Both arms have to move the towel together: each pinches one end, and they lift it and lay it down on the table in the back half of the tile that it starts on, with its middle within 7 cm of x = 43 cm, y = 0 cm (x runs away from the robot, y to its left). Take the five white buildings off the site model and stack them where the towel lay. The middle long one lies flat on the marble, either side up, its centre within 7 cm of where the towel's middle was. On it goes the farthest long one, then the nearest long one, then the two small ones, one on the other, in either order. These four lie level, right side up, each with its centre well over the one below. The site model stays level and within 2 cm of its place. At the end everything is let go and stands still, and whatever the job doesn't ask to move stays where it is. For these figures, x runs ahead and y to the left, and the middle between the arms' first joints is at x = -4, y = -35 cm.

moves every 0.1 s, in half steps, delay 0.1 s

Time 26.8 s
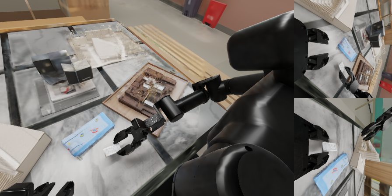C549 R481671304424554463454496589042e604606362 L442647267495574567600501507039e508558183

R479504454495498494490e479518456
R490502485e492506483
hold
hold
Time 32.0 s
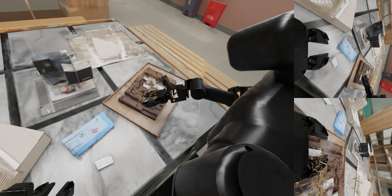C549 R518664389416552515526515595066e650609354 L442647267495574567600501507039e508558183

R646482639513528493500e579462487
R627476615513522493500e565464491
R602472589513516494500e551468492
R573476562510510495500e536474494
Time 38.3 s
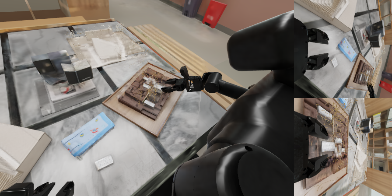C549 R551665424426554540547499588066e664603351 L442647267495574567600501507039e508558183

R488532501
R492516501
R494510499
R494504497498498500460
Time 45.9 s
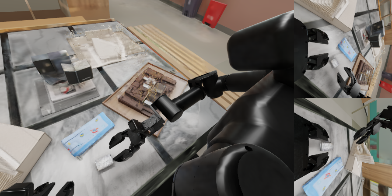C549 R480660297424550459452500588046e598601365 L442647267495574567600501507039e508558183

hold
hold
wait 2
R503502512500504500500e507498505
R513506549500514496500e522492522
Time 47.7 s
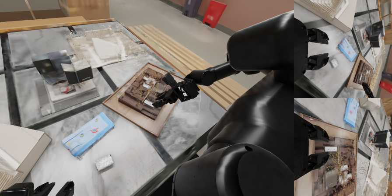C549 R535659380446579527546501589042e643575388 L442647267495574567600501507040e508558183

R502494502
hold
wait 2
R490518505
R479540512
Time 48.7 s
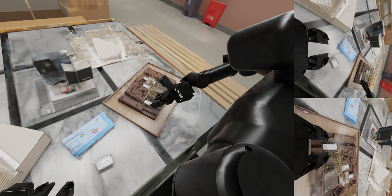C549 R532667384447579529547500588042e640578387 L442647267495574567600501507040e508558183

R496522500
R500514498
R502508498500500500460
R502506496500500500460
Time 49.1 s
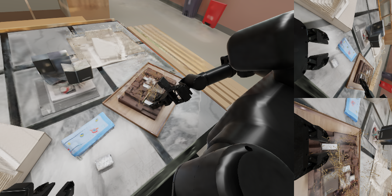C549 R531671384447580529547500588037e638580387 L442647267495574567600501507040e508558183

R502506496500500500467
R506508497500500498485
R506510497
R508510497
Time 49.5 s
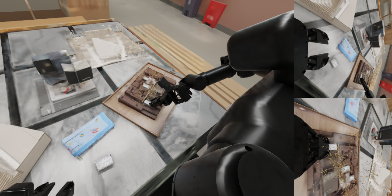C549 R530670384446579529547500588000e638580387 L442647267495574567600501507040e508558183

R506510497
R506502497
R508496497
R506472497
R502446500
R492410505
R492390503
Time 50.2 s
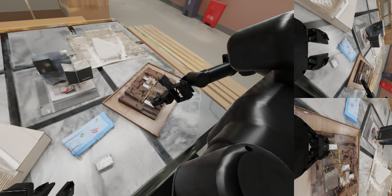C549 R532664384448581528548500588000e639577388 L442647267495574567600501507040e508558183

R490424503
R490468503
hold
hold
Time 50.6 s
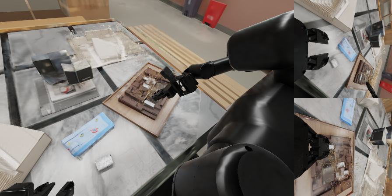C549 R531653384447580529547500588000e641572389 L442647267495574567600501507040e508558183

hold
R500510500500500500540
R502522500500500500540
R504546496498500500535
R503560494498500500517
R505546493500500498506
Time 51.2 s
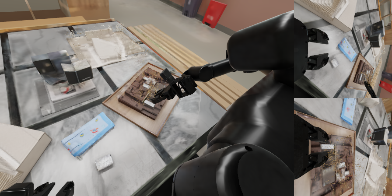C549 R531658384446579529547500588038e641574389 L442647267495574567600501507040e508558183

R504538496
R498534498
R500536498
R500530496
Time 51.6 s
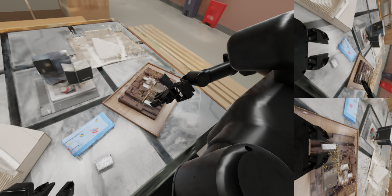C549 R532665384447580529547499588041e639577388 L442647267495574567600501507040e508558183

R500522498
R500520498
R498516498
R498514498
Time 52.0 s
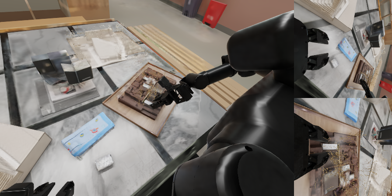C549 R532669384447580529548499588041e639579387 L442647267495574567600501507040e508558183

R498514496
R498514498
R498512496
R498510498
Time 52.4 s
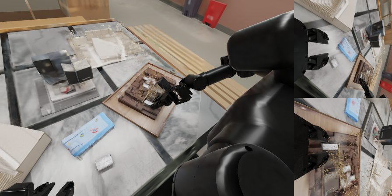C549 R532671384447580529548499588041e638580387 L442647267495574567600501507040e508558183

R498508496498500500460
R500504498498500500460
R500502496500500500468
R500504498500500500473
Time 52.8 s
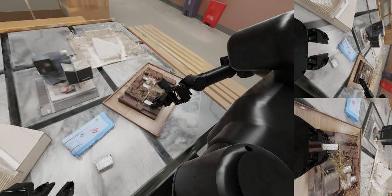C549 R531672384447580529547500588027e638580387 L442647267495574567600501507040e508558183

R500504498500500500473
R500502498500500500473
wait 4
R500496498
R500488498
R500464498
R498440500
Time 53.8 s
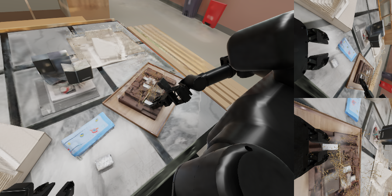C549 R532671384448580529548499588027e638580387 L442647267495574567600501507040e508558183

R494410505
R493390507
R489422505
R490466505
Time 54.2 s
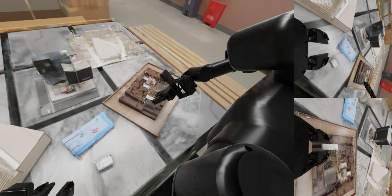C549 R532656384448580529548500588027e640574389 L442647267495574567600501507040e508558183

R500496500
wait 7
R489502493500496502490e496502500
R459510470499486506490e474516499
R419524436499470510490e445534496
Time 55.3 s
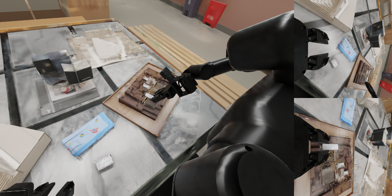C549 R529654383445579528545500589027e638574389 L442647267495574567600501507040e508558183

R390538397500458514490e419550491
R374544363498450516490e401560479
R373548329498444516490e390564466
R380546306498440514490e384566450
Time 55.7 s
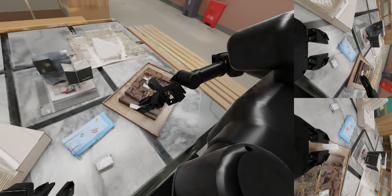C549 R505659360430571508514503599027e622583386 L442647267495574567600501507040e508558183

R395540290499438512490e384562436
R413530294499442512490e393554427
R435520308499448510490e407542426
R456516336503458506490e424532430
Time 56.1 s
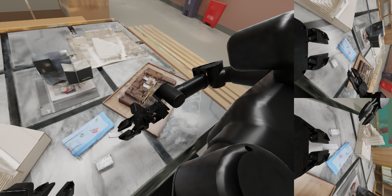C549 R484664318427563476470502595027e600594374 L442647267495574567600501507040e508558183

R472510374502468504490e443522442
R485508421500480502490e468512463
R497508472500494500490e488506485
R501508494
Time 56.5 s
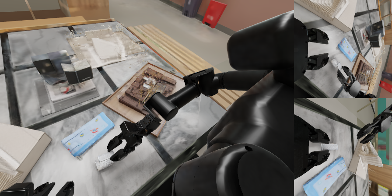C549 R478665297431561462452500588027e589598364 L442647267495574567600501507040e508558183

R502504496
R502504496
R502504496
R502504496
R502502496
hold
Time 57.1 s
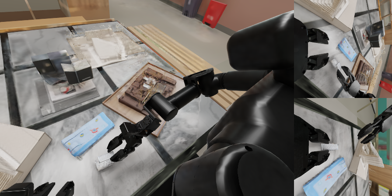C549 R478666296431562462452500588027e589598364 L442647267495574567600501507040e508558183

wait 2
R493516495
R485530490
R487542491
R489544495
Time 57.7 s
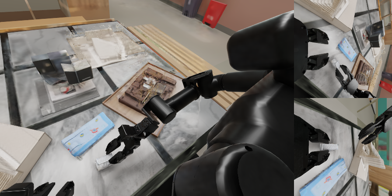C549 R476669295431561462452500588027e588599361 L442647267495574567600501507040e508558183

R494536501
R498524500
R498514502
R500508502e507512491
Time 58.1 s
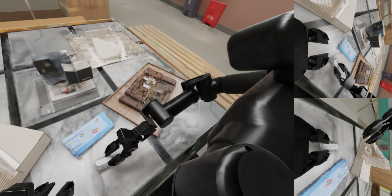C549 R474675294431561462452500588027e587601358 L442647267495574567600501507040e508558183

R504508504502500500515e509510493
R504508504500500498515
R505508506500500498513
R503504506500502500506
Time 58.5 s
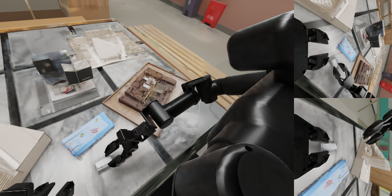C549 R475675294431561461451500587038e587602357 L442647267495574567600501507040e508558183

R500502504
hold
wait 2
R500488502
R502476504
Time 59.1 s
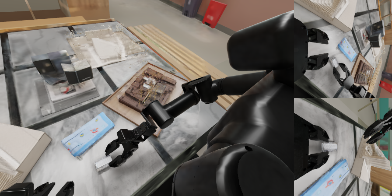C549 R475676294431561462452500588041e588602357 L442647267495574567600501507040e508558183

R509464509
R515458512
R526430517500500500507
R532402521500498500507
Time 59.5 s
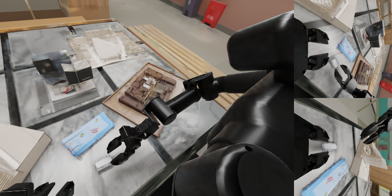C549 R478669296431562462452500588042e590601361 L442647267495574567600501507040e508558183

R516426514500498504506
R500468504
hold
hold
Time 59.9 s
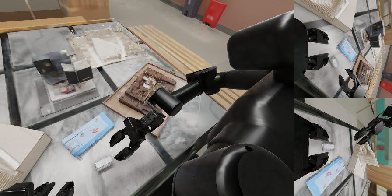C549 R481658298431561462451500587048e593597368 L442647267495574567600501507040e508558183

hold
R500502522500506498500e506500503
R497508581499520494500e524500514
R497514659499538488500e547502525
R511518730498552484500e570500535
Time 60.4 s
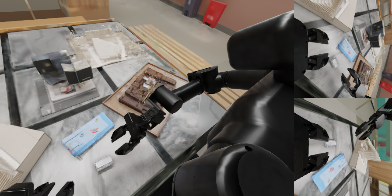C549 R481659308429563468460502592048e597597370 L442647267495574567600501507040e508558183

R541518781498562482500e591496538
R576516810498570480500e603490539
R615506815498570480500e611482536
R641492796500566484500e610474530
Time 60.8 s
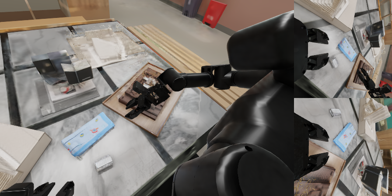C549 R493663365432573498503505600048e615595377 L442647267495574567600501507040e508558183

R656478765502560486500e603470523
R650470713505548487500e586470515
R622468656503536492500e567474509
R574478588502522496500e541484504
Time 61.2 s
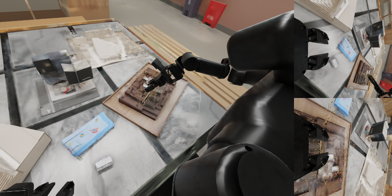C549 R523659415444579525541501591048e634590381 L442647267495574567600501507040e508558183

R530492533500508498500e516494500
R506500503
hold
hold
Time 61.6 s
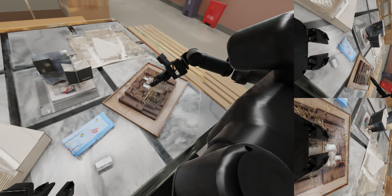C549 R530657423447580529547500588048e638588382 L442647267495574567600501507040e508558183

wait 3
R492522503
R485540506
R490536501
R492530501
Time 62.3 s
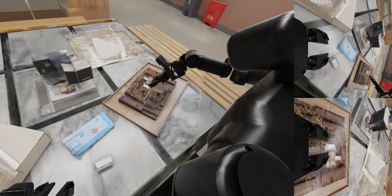C549 R528662423447580528547500588048e636589381 L442647267495574567600501507040e508558183

R493528507
R492528503
R494522503
R494516501
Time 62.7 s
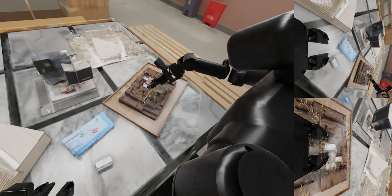C549 R527667424447580528547500588048e633591381 L442647267495574567600501507040e508558183

R494514503
R496512502
R496512500
R494510501
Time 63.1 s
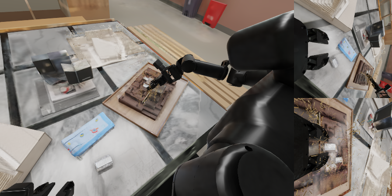C549 R526670425447580528547500588048e632592380 L442647267495574567600501507040e508558183

R496508500
R498506500
R496506502
R496506500502500500460
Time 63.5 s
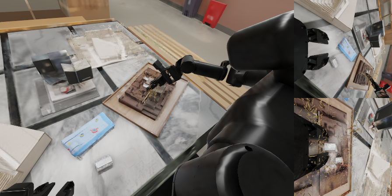C549 R526671425447580528547500588048e631592380 L442647267495574567600501507040e508558183

R498502500502500500460
R500500498500500500460
R502504498500500500469
R502504498500500500469
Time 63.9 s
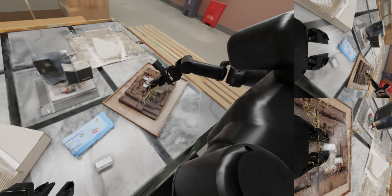C549 R525671425447580529547500588031e631592380 L442647267495574567600501507040e508558183

R502504498500500500469
R502504498
R502504498
R502504498
R502504498
R502504498
R502504498
R502504498
R502504498
R502504498
R502504498
R502504498
R502504498
R502504498
R502496498
R502490500
R500466500
R498442502
